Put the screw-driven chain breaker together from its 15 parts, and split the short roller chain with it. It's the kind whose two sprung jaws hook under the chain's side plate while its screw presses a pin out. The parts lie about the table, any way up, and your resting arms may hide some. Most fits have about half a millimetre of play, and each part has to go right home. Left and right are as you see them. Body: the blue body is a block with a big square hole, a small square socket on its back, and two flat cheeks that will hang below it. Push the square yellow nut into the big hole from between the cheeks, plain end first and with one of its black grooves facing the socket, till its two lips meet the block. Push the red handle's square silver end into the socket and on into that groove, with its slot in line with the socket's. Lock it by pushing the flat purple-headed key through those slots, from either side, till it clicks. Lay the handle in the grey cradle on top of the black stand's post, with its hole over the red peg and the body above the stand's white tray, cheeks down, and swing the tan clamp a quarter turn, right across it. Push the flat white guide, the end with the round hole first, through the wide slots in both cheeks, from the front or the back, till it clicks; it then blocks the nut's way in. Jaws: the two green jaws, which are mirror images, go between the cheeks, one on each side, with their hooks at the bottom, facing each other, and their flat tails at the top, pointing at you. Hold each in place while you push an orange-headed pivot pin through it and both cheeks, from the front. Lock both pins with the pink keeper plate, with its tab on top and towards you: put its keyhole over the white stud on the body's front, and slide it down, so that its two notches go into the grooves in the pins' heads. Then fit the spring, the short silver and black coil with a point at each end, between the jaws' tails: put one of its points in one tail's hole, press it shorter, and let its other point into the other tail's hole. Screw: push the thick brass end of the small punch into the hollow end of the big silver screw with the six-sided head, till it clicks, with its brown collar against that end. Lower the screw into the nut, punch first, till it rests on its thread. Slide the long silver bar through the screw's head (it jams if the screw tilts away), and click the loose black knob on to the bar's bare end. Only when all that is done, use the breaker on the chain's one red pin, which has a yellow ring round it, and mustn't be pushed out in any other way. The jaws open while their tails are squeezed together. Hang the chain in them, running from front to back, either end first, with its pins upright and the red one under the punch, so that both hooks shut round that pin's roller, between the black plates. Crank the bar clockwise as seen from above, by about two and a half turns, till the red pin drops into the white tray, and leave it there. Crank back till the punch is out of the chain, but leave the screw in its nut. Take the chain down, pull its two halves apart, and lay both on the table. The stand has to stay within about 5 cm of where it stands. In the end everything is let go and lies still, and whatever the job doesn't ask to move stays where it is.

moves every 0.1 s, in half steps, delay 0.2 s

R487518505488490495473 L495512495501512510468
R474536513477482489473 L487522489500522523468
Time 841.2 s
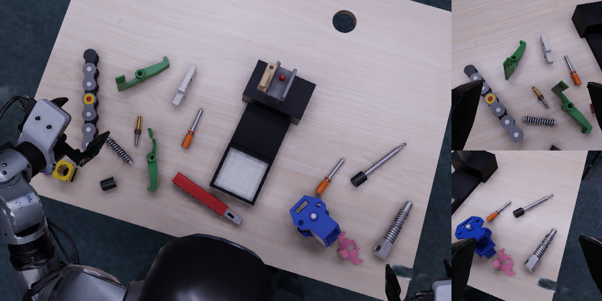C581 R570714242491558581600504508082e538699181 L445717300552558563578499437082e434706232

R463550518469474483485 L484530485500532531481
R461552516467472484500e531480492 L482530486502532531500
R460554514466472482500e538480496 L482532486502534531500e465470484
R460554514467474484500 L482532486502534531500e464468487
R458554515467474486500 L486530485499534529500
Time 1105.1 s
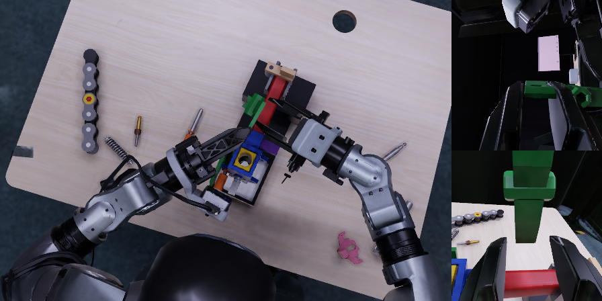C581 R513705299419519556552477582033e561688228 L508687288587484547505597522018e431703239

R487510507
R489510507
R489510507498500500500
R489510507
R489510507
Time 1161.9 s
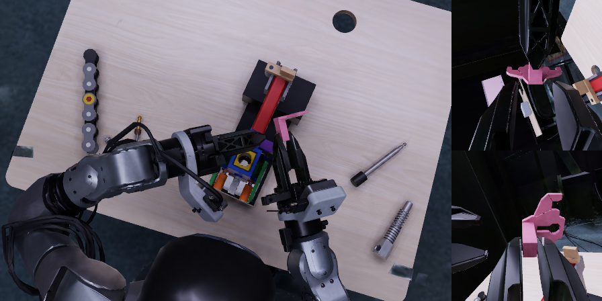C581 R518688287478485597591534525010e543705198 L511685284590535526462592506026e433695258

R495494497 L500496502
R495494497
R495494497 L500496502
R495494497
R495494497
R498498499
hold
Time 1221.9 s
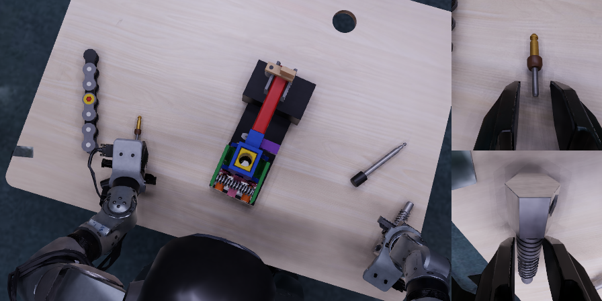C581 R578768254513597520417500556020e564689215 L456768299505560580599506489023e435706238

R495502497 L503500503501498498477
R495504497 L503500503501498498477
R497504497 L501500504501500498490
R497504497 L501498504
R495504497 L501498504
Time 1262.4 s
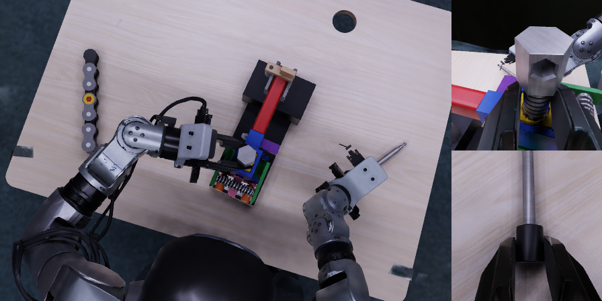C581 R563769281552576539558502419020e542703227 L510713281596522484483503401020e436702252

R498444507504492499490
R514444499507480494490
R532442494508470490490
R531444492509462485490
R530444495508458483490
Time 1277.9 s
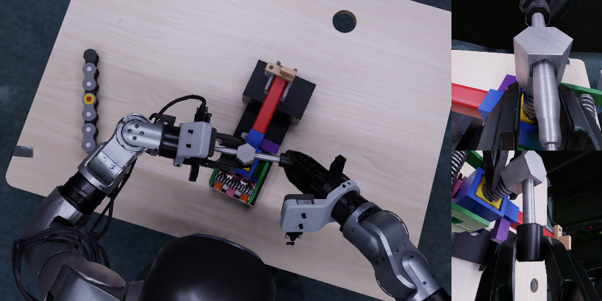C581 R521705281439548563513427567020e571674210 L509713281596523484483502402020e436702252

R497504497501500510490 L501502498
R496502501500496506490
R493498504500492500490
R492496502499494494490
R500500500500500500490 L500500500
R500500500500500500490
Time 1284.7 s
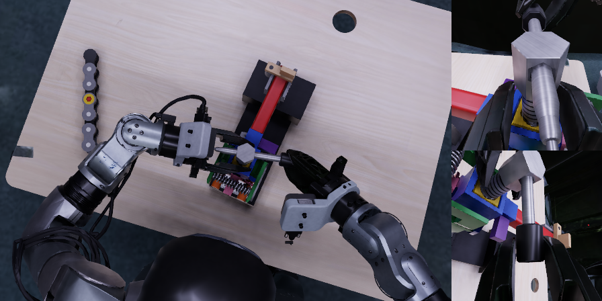C581 R522705281440546565516427566020e571675210 L509712281596522483482503402031e436702252

L497504505
L497504505
L497504505
L497504503
L497504503
L497504503
L497502503
L497502503
L499504502
L499504502
L499504502
L499504502
L499504502
L498504500
L498502500
hold
L482500502
L466498504
L440498507500498502500
L424496509501496504500
L445496510
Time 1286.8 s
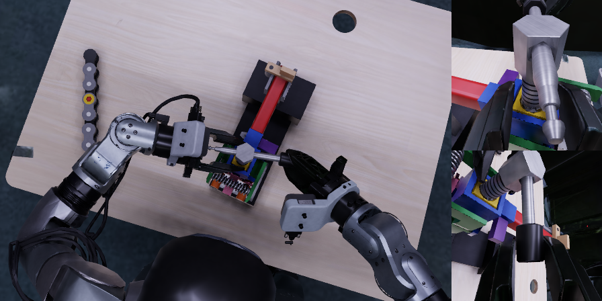C581 R521705281439545565516426566020e571675210 L506713282596523483483501402031e433701251

L449506503501492510500
L440520499501486518500
L448518497501488518500
L451518500502488518500
L442526498502486522500
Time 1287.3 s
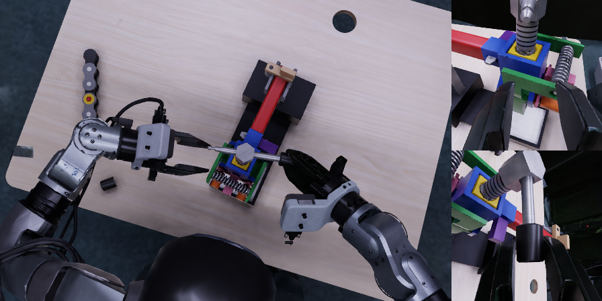C581 R521705281439545565516426566020e571675210 L492716281594532488488498401031e426696246

L437530497500486525500
L438532501502486524500
L435538502503486526500e486486469
L434540500502486524500e488490468
L433542503503484526500
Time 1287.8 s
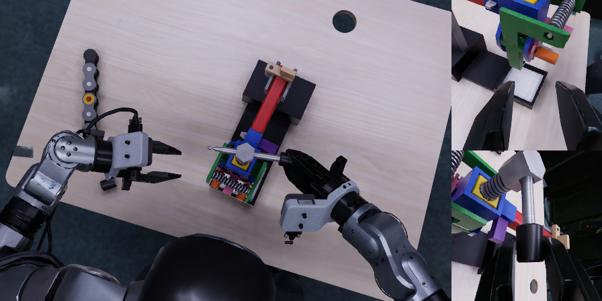C581 R521705281439545565516426566020e571675210 L480723280588547496498495400031e420691240

L431548497501486527500
L432550499501486527500
L430552499501486527500
L429556497501486529500
L429556495501486529500
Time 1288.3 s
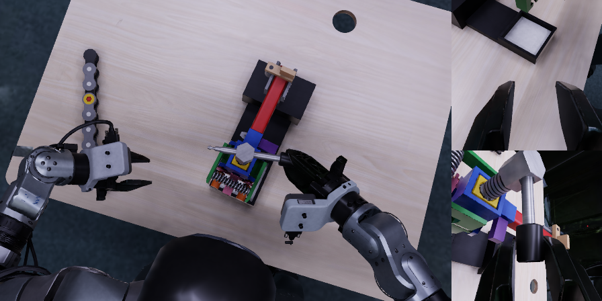C581 R521705281439545565516426566020e571675210 L466733279579562504510494401031e418689234

L429560495499486527500
L431562495499486527500
L430564491499486527500
L437560489498488525500
L443554488497490521500
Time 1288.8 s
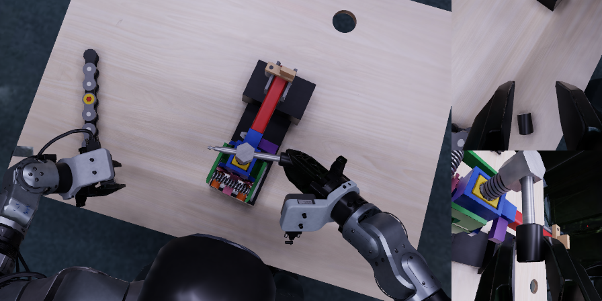C581 R521705281439545565516426566020e571675210 L453745279565575512521497402031e418689231

L454546489496492517500
L461536491498494515500
L468530489497496513500
L473524490499496511500
L477522491498498509500
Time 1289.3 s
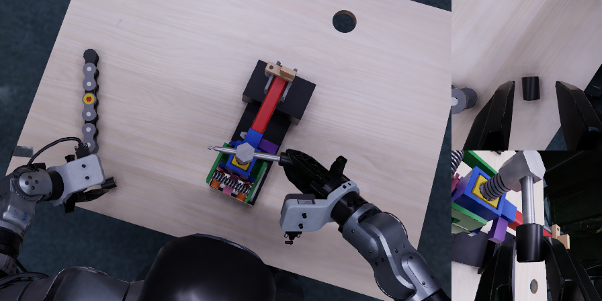C581 R521705281439545565516426566020e571675210 L444755277554583515528499404031e419691231

L480518493498498507500
L479518491498498507500
L479518491498498507500
L479518491498498507500
L483514492498498507500
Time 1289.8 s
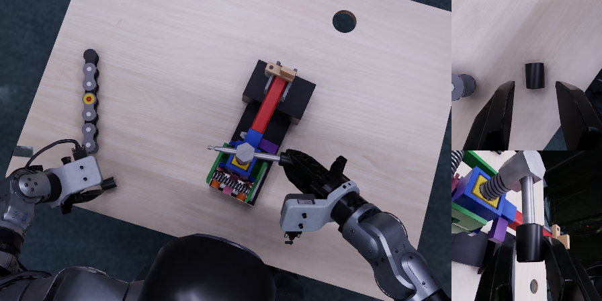C581 R521705281439545565516426566020e571675210 L441758277551585516531500405031e420692231

L487508491
L490506492
L492504492
L492504492
L492504492
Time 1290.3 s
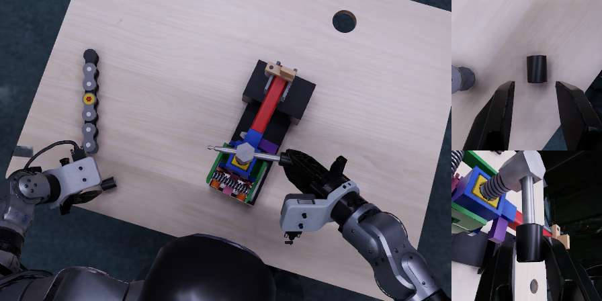C581 R521705281439545565516426566020e571675210 L440760277549586516532500405031e420692232

L492504492
L492504492
L492504492
L492504492
L492502494
L495502497
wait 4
L506514500
L513524503
L513524501
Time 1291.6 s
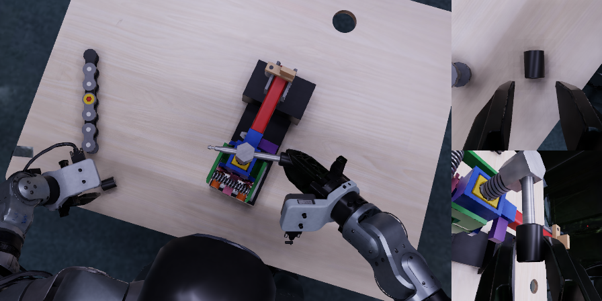C581 R521705281439545565516426566020e571675210 L439760276548586516532500405031e420693231

L510522499
L510522499
L512522499
L508516500
L508514500
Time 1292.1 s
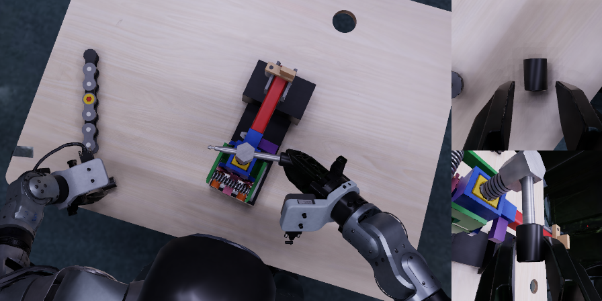C581 R521705281439545565516426566020e571675210 L441765277548586516532500405031e423696233

L508514500
L510516499
L508516500498500499500
L506510499
L503504497
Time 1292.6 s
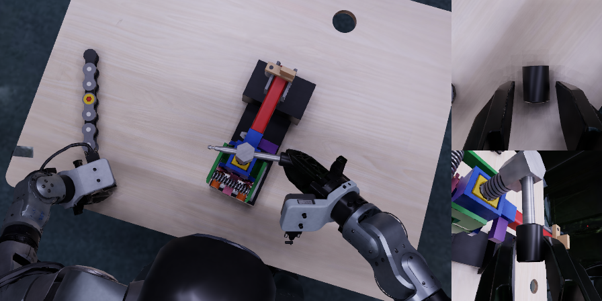C581 R521705281439545565516426566020e571675210 L443768278548587516532499405031e424698235

L503502495500502500468
L503500497500502500468
L506500499500502498480
L506500499500502498480
L503500497500500498480
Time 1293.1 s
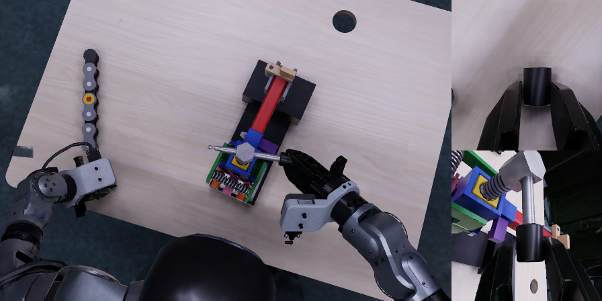C581 R521705281439545565516426566020e571675210 L443769278547587515532499405020e425698235

L503500497
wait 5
L502480500
L500462498
L498452507508500506490
L503450520517502510490
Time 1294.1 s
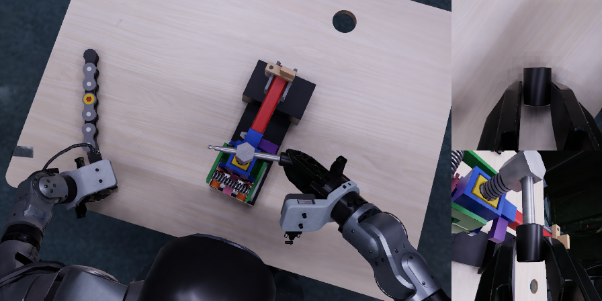C581 R521705281439545565516426566020e571675210 L444768277548587514531498405020e424698234

L510460524529506515490
L513468526536510520490
L515472525541512523490
L516470523543512522490
L520468522544514518490
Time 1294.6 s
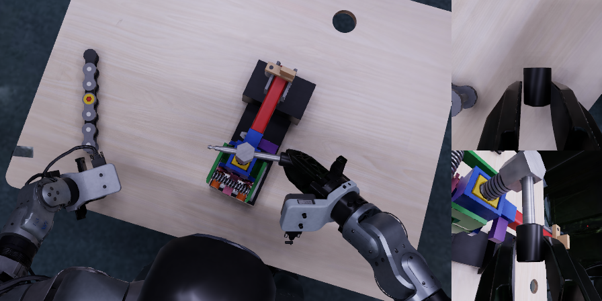C581 R521705281439545565516426566020e571675210 L445760278541588526527515405020e420693228

L521466517544514518490
L525464516543514516490
L526462514545514513490
L528462513544514512490
L528460512546514509490
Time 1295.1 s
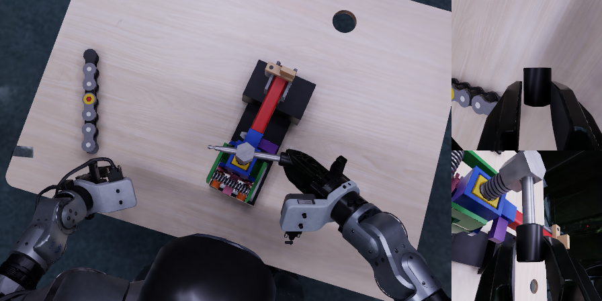C581 R521705281439545565516426566020e571675210 L449754282533581549514547413020e420691222

L532458511545514507490
L533456508545514507490
L537454507545514505490
L536454505547516505490
L536452505546516503490
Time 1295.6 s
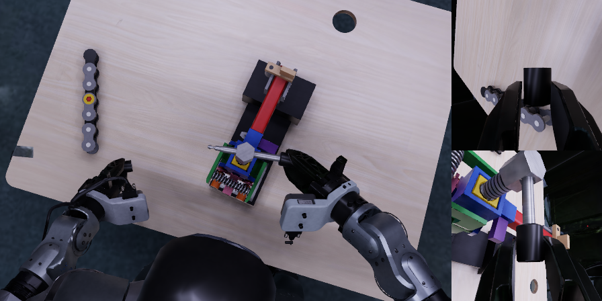C581 R521705281439545565516426566020e571675210 L455745284534563570503573432020e421691217

L540452502546516503490
L540450502544514501490
L541448500544514501490
L543446499545516499490
L544444501545516499490
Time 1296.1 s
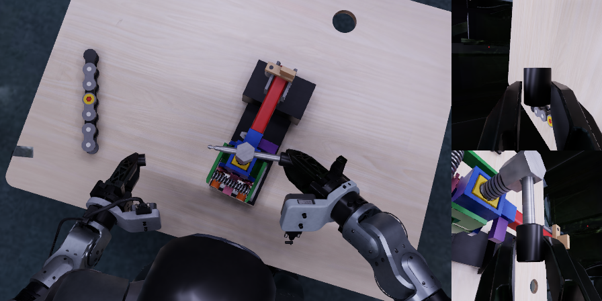C581 R521705281439545565516426566020e571675210 L462735286540538583496592460020e423692215

L543444499545516497490
L545444497545514497490e517518496
L545444497545514497490e518520498
L548442496545516497490
L548440494543516497490
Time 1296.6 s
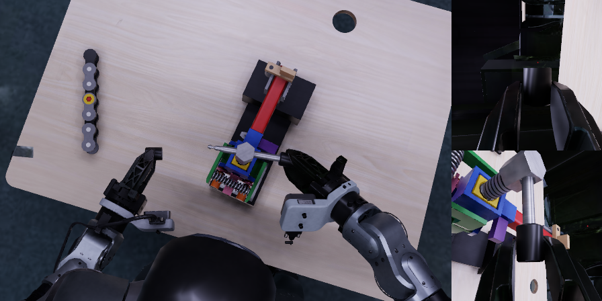C581 R521705281439545565516426566020e571675210 L471723287549508587496600494020e426695215

L549440492542516496490
L549438492542516496490
L550436494542514496490
L541446492532512498490
L533456492526510497490
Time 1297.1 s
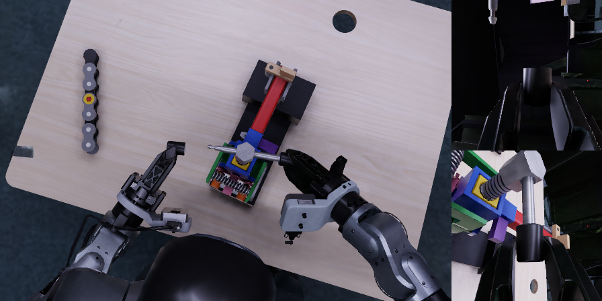C581 R521705281439545565516426566020e571675210 L481710287559479578500596526020e429699217

L521470493516506498490
L511484495508504498490
L505492495
L505494497
L505494497
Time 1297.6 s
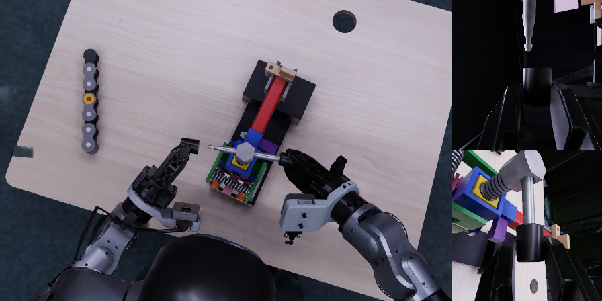C581 R521705281439545565516426566020e571675210 L486704286562468572502592539020e430701219

L503494497
L503494495
L503494497
L503494497
L503496497
L503496495
L503494497
L503494497
L503494497
L503494497
L503496495
L503498497
L503498497
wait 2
L506498499
L510498499
L513496503
L513496503
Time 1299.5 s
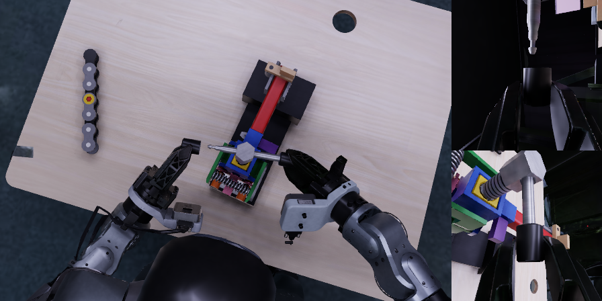C581 R521705281439545565516426566020e571675210 L487703286563468571503592539020e430701220

L511498503500502500490
L508498500
L504500499
hold
hold
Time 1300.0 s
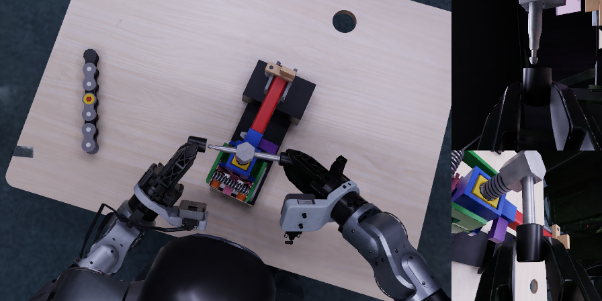C581 R521705281439545565516426566020e571675210 L489702287563468571503592540020e432702220

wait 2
L502498500
L506498499
L508498498
L510500498
L510498499
L512500497
L514502497
L514502497
